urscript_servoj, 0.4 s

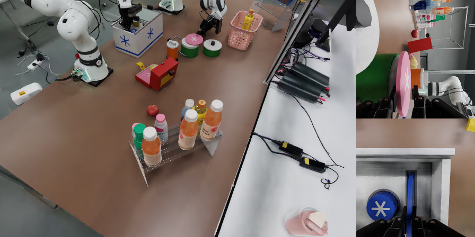R joints 22 -57 70 -161 59 114 42, 25 -193 154, 0 0 -100, 2 -100 0, 8. L joints 28 56 -54 -125 -73 139 68, 419 91 112, -14 -98 -17, -3 -17 99, 27. Camera 867 -1152 877, -24 54 -81, 88 47 5
servoj([0.3776, -0.9948, 1.2186, -2.8033, 1.0385, 1.9931, 0.7272]) # right
rq_move(232) # right
servoj([0.4951, 0.9716, -0.9505, -2.1869, -1.2671, 2.4328, 1.1932]) # left
rq_move(175) # left

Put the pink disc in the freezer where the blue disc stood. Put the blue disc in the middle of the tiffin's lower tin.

servoj([0.3786, -0.9948, 1.2180, -2.8033, 1.0385, 1.9926, 0.7272]) # right
rq_move(255) # right
rq_move(255) # left
